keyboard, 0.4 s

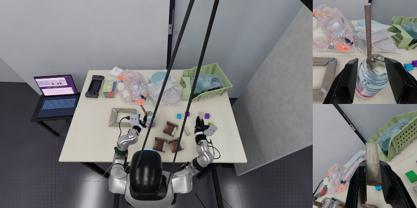R 232 805 430, 7 -1 100, 82 58 -5, 17. L -95 854 478, 25 26 93, 95 -23 -19, 37. Camera 1034, -1 84 55, 100 1 0

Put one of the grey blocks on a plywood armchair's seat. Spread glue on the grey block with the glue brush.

R> a31 f30 s19 k3 q6 l10 x17 L> a1 s7
